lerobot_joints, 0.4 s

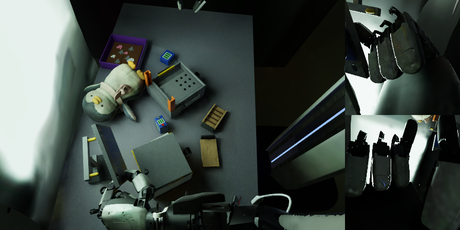R joints -72 -31 57 10 62 -35, 418 -301 168, 8 77 -63, -96 -11 -26, 35, tips 41 102 69, 45 43 74, 24 75 5, 38 73 -10, 51 70 -25. L joints 48 -56 86 -48 -25 22, 578 275 152, 47 -88 -8, 86 47 -18, 8, tips 35 -86 72, 37 -51 74, 22 -73 12, 37 -72 -1, 51 -71 -14. Camera 461 380 678, 1 -46 -89, -100 -2 0
{"right_j1.pos": -72.1, "right_j2.pos": -31.3, "right_j3.pos": 56.7, "right_j4.pos": 10.4, "right_j5.pos": 62.1, "right_j6.pos": -34.8, "right_grip.pos": 35, "right_thumb_x.pos": 41.0, "right_thumb_y.pos": 102.3, "right_thumb_z.pos": 69.0, "right_index_x.pos": 45.2, "right_index_y.pos": 42.7, "right_index_z.pos": 74.4, "right_middle_x.pos": 24.2, "right_middle_y.pos": 75.0, "right_middle_z.pos": 4.9, "right_ring_x.pos": 38.1, "right_ring_y.pos": 72.6, "right_ring_z.pos": -9.8, "right_little_x.pos": 50.8, "right_little_y.pos": 69.5, "right_little_z.pos": -25.3, "left_j1.pos": 48.3, "left_j2.pos": -56.2, "left_j3.pos": 85.6, "left_j4.pos": -47.6, "left_j5.pos": -24.9, "left_j6.pos": 22.3, "left_grip.pos": 9, "left_thumb_x.pos": 35.3, "left_thumb_y.pos": -86.2, "left_thumb_z.pos": 71.5, "left_index_x.pos": 37.3, "left_index_y.pos": -51.4, "left_index_z.pos": 73.8, "left_middle_x.pos": 21.9, "left_middle_y.pos": -72.9, "left_middle_z.pos": 12.2, "left_ring_x.pos": 37.0, "left_ring_y.pos": -72.0, "left_ring_z.pos": -0.6, "left_little_x.pos": 51.4, "left_little_y.pos": -70.6, "left_little_z.pos": -13.7}

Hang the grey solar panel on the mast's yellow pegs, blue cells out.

{"right_j1.pos": -72.1, "right_j2.pos": -31.3, "right_j3.pos": 56.7, "right_j4.pos": 10.4, "right_j5.pos": 62.1, "right_j6.pos": -34.8, "right_grip.pos": 42, "right_thumb_x.pos": 41.0, "right_thumb_y.pos": 101.8, "right_thumb_z.pos": 69.0, "right_index_x.pos": 45.2, "right_index_y.pos": 43.3, "right_index_z.pos": 74.3, "right_middle_x.pos": 24.1, "right_middle_y.pos": 75.0, "right_middle_z.pos": 4.9, "right_ring_x.pos": 38.1, "right_ring_y.pos": 72.6, "right_ring_z.pos": -9.8, "right_little_x.pos": 50.8, "right_little_y.pos": 69.5, "right_little_z.pos": -25.3, "left_j1.pos": 48.0, "left_j2.pos": -66.4, "left_j3.pos": 100.7, "left_j4.pos": -28.4, "left_j5.pos": -21.4, "left_j6.pos": 19.3, "left_grip.pos": 0, "left_thumb_x.pos": 35.3, "left_thumb_y.pos": -86.4, "left_thumb_z.pos": 71.6, "left_index_x.pos": 37.3, "left_index_y.pos": -51.3, "left_index_z.pos": 73.8, "left_middle_x.pos": 21.9, "left_middle_y.pos": -72.9, "left_middle_z.pos": 12.2, "left_ring_x.pos": 36.9, "left_ring_y.pos": -72.0, "left_ring_z.pos": -0.6, "left_little_x.pos": 51.4, "left_little_y.pos": -70.6, "left_little_z.pos": -13.7}
